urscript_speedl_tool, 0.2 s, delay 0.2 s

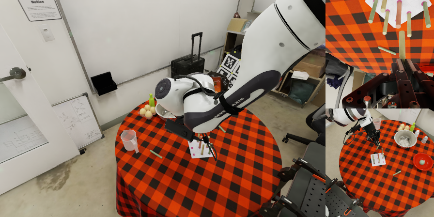R 152 517 532, 46 81 37, -73 11 68, 8. Camera 709, -3 62 78, 100 4 0

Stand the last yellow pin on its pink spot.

speedl(in_tool([0.113, 0.016, 0.072, 0.03, -0.37, 0.28]), a=5)
rq_move(255)
